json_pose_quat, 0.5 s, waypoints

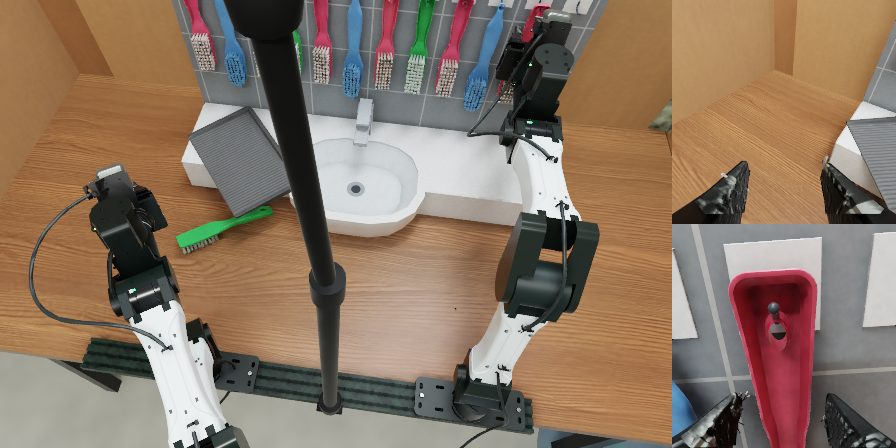R 575 -280 391, 100 -4 1, -4 -100 -6, 43. L 213 395 285, 79 55 -26, 57 -82 0, 45. Camera -210 -34 981, 51 7 -86, 13 -99 0
{"right": {"position": [0.575, -0.280, 0.391], "rotation": [0.008, -0.701, 0.037, -0.712], "gripper": 0.043}, "left": {"position": [0.213, 0.395, 0.285], "rotation": [0.182, -0.757, -0.235, -0.581], "gripper": 0.045}}

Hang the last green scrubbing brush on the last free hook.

{"right": {"position": [0.448, -0.253, 0.382], "rotation": [0.182, -0.683, 0.050, -0.705]}, "left": {"position": [0.236, 0.387, 0.215], "rotation": [0.076, -0.860, -0.004, -0.505], "gripper": 0.070}}
